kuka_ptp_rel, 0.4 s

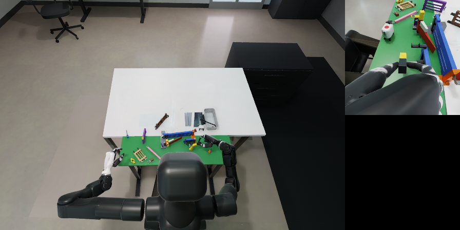R joints -25 -26 -5 -13 -21 23 65, 420 -179 118, -8 80 -59, 99 11 0, 13, tips 3 95 165, 2 130 184, -10 96 122, -27 101 119, -48 106 117. L joints -14 84 -66 -20 -13 -16 68, 359 342 171, 63 -70 -35, 71 32 63, 26, tips -4 102 164, -3 148 172, 7 110 114, 24 113 115, 42 111 114. Camera -88 40 1249, 56 -3 -83, -4 -100 1

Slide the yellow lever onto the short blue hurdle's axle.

R: PTP_REL {A1 -0.51, A2 -1.93, A3 2.38, A4 2.94, A5 4.49, A6 -2.20, A7 -3.14}
R: GRIP(0.0)
L: GRIP(31.9)
